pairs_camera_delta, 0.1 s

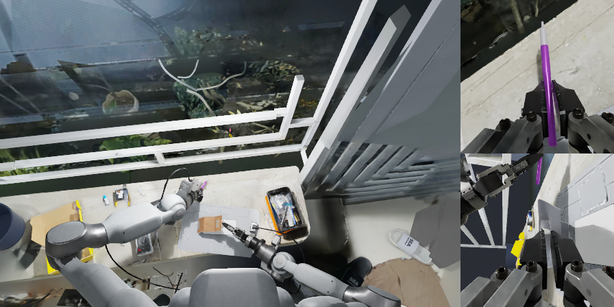R -28 306 1285, -81 -41 42, 23 44 87, 9. L -134 165 1372, 25 -9 96, 89 41 -19, 7. Camera 1366, 1 -45 -89

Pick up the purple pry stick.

R: position x=+20 y=+9 z=+17 rotation rx=-0.4 ry=+0.5 rz=+0.0 grip=-9 | L: position x=+0 y=+0 z=+0 grip=-7
